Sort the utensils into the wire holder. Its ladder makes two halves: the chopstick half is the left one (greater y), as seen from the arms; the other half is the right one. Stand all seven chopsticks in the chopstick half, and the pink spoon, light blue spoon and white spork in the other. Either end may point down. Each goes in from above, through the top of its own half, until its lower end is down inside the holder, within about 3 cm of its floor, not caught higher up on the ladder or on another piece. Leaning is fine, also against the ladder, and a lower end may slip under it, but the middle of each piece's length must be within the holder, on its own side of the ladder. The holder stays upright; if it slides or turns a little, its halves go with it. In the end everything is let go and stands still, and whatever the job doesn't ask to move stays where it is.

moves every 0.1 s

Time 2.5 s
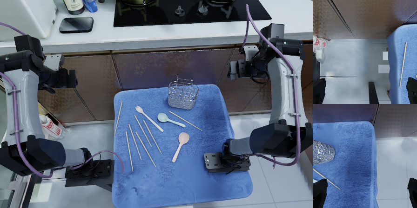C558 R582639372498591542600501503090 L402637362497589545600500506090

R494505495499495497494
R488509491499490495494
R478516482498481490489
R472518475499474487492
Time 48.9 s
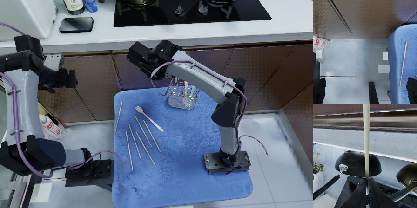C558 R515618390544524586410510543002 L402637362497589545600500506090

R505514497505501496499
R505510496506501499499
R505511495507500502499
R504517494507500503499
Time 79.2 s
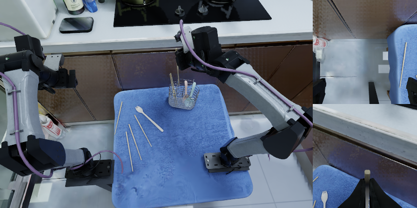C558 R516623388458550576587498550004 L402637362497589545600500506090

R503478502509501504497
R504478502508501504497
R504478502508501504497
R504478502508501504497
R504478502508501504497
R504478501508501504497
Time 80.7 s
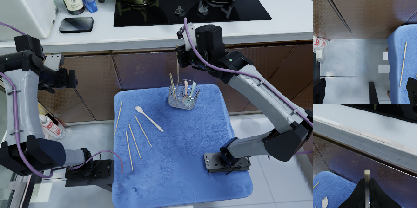C558 R517618388456544578587498550004 L402637362497589545600500506090

R503513504504501502497
R504525503504501501497
R504529501504501502497
R503532500505501503497
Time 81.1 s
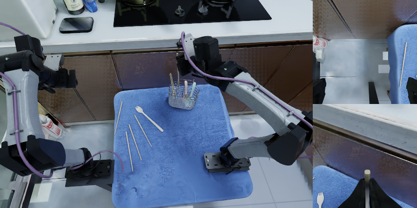C558 R518630387458547578587497549004 L402637362497589545600500506090

R503535499506501503497
R503538499506501504497
R503538500506501504497
R502535500507501504497
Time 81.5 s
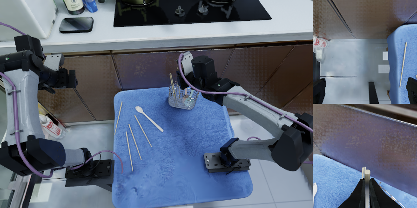C558 R520649385458548577587497549004 L402637362497589545600500506090

R502532501507501505497
R501522502508501505497
R500514503508501505497
R499499505508501505518
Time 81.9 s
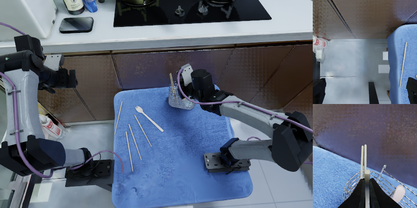C558 R521661383458547577587497549005 L402637362497589545600500506090

R499493506507501504518
R499491506505501503514
R500494504503501502500
R501498503
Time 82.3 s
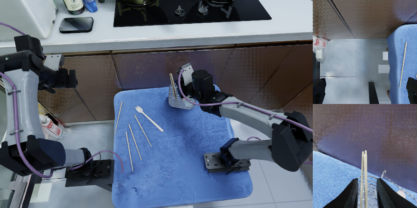C558 R520660384456543579587498549020 L402637362497589545600500506090

R501498503
R501498503
R501498503
R501498503
R501498503
R501499503
R501500502
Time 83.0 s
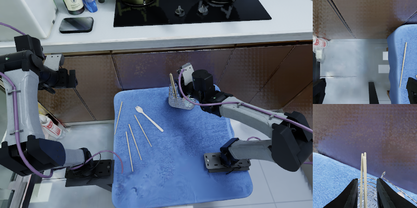C558 R520659385456542580587498549020 L402637362497589545600500506090

hold
R500502500
R500503500
R500503500
R500503500
R500503500
R500503500
R500503500
R500502500
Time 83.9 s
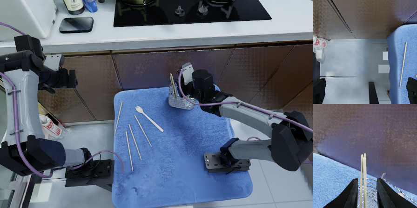C558 R520659385456542580587498549020 L402637362497589545600500506090

hold
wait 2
R503493496500500500515 L507507500498499499490
R505484492500500500515 L514514501496498498490
R519472490497504499508 L525526501492496496484
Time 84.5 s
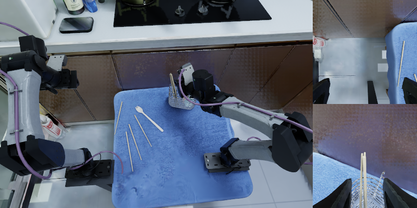C558 R521658384457542580587498549035 L406639362499590543600499504078

R531461490494507499500 L531535501489493495489
R552463492488514498500 L539545502486489494484
R566477491482518498500 L544552503484486494490
R577499486475521496500 L548556504483484494484
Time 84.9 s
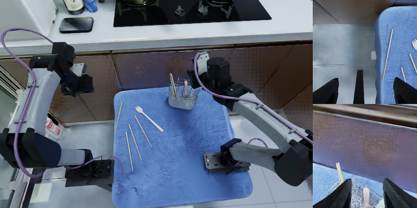C558 R538645386471547583594500533035 L421653362504596528600494507058

R579513482470521496500 L549556504484483494489
R576517478469520496500 L550556504484482494484
R573514477470520498500 L551556503484482493490
R562514478472517498500 L554556502484482493484
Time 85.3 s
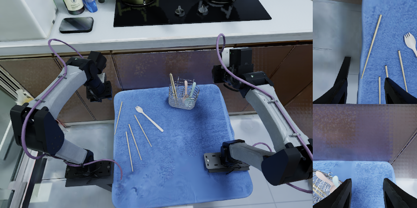C558 R565646384495567574600501505035 L438671363507599511598491520038

R554513478475514499500 L556556500483482492489
R538510480480509499500 L557555499483483492490
R528507481484506500500 L556555497483483492495
R512503485489502500500 L550549496484485493500
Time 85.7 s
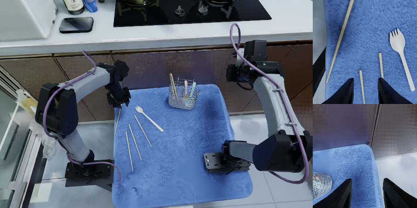C558 R580649381507579561600499490035 L455688364513599495594489533026

R503500489493499501500 L545543496486486494500
R497498491496498501500 L535532497489488495500
R497497493497498501500 L529523499491490496500
R497496494 L519511500495493497500
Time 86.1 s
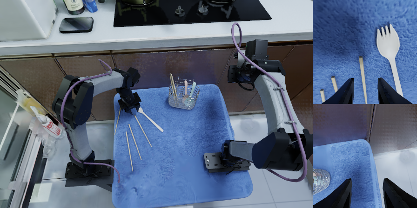C558 R581650380507581558599499490035 L466699363518597486590489543026

R497495495 L511505500496495498500
R498495495 L504502498497497500500
R498494496 L501501497497498501500
R498495496 L500502497497498501500
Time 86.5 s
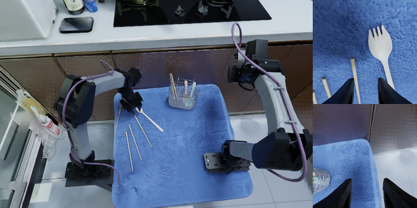C558 R581650380507581558599499490035 L468700363520597487589487545026

R497495496 L500502496497499501500
R497495496 L500502496497499501500
R497495496 L500502496497499501500
R497495496 L500502496497499501500
R497495496 L500502496496499501500
R497495496 L500502495496499501500
R498496496 L499502495497499501500
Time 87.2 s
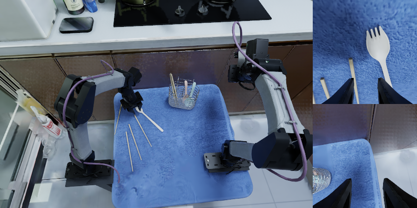C558 R581649380506582557600499491035 L468700364521597487588487545026

R498498497 L498502494496499502500
R499500497 L498502494497499502500
R499500498 L498502494497499502500
L498502495497500502500
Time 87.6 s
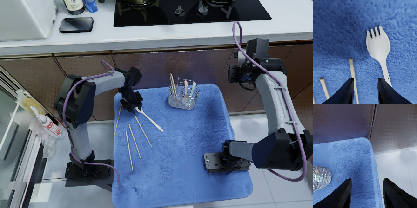C558 R580649379505582557600500491035 L468700364521597487588487546026

L498502494497500501500
L498502495497500501500
L498502495497500502500
L498502495497500502500
L498503494497500502500
L498502495497500502500
L498502495497500502500
L498502495497500502500
L498502495497500502500
L497505493495500502500
L496507491494499503500
L495508489493499503500
L496505491495499503500
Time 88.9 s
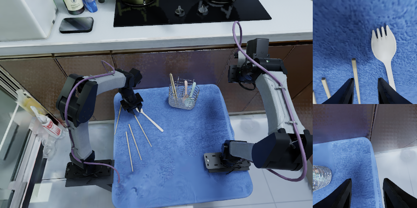C558 R580649379505582557600500491035 L468701363519597484588490546026

L496505491495499503500
L496506490494499503500
L495508489493499503500
L495509489493499503500
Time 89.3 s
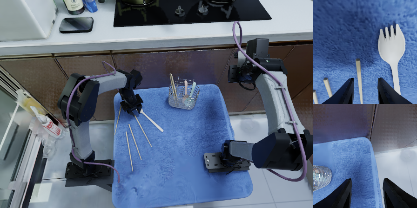C558 R580649379505582557600500491035 L467703361518596481588493547026

L495508490494499503500
L496507492495499503500
L496508492495499503500
L495509491494500503500
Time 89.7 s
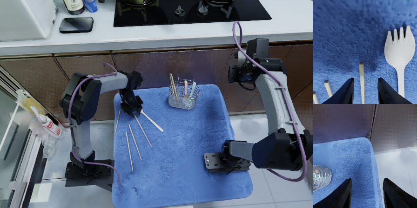C558 R580649379505582557600500491035 L466705360516596478588496548026

L496508492495500503500
L496508491495500503500
L496507492495500503500
L496506492495500503500
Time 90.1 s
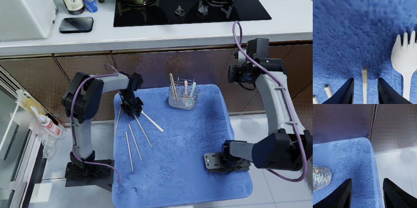C558 R580649379505582557600500491035 L466707359515596475588499548026

L495508492495500503500
L495508491495500503500
L495507492495500503500
L495510491494500503500
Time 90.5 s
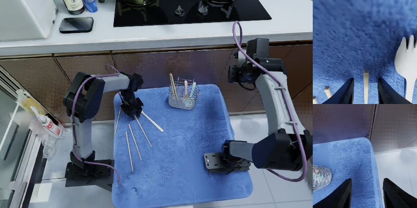C558 R580649379505582557600500491035 L466708359514596474588500548026

L500500500500500500500
hold
hold
hold
L500500500500500500474
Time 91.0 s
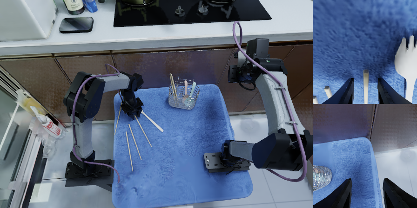C558 R580649379505582557600500491035 L466708359514595474588500548026

L500500500500500500474
L499500499500500501491
L498500498
L498500498
L498500498
L499490498
L498480498
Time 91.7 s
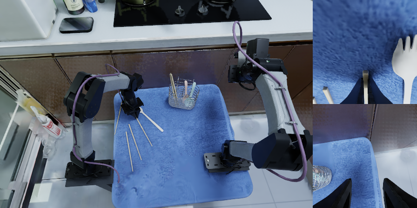C558 R580649379505582557600500491035 L466708359514595474588500548004

L505462501505504498497
L511445505511507496497
L520427511520513492497
L525418514526517490497
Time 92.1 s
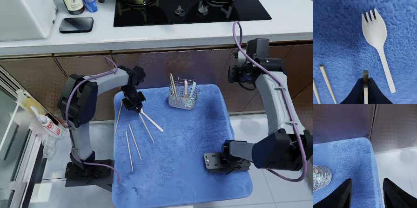C558 R580649379505582557600500491035 L472693362519597485591488541004

L527416515530519489497
L527418515531520490497
L527419516532521490497
L528419518533521490497
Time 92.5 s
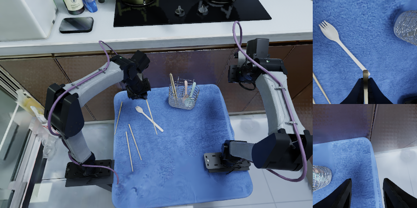C558 R580649379505582557600500491035 L482669367531595510593468516004

L529418519535521489497
L530416519536522489497
L532413521538522488497
L534410523540522487497
